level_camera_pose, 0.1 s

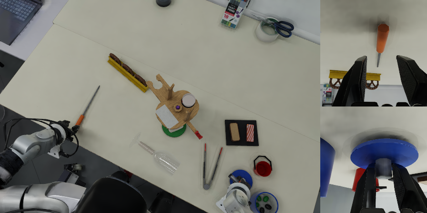R 279 915 48, 39 82 43, -73 -1 68, 18. L -309 890 234, 21 82 53, -93 0 38, 34. Camera 940, 0 95 32, 100 0 0
R570729262539582543427499568018 L423722309521582553407500538034

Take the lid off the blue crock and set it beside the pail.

R569729262538582543426499567000
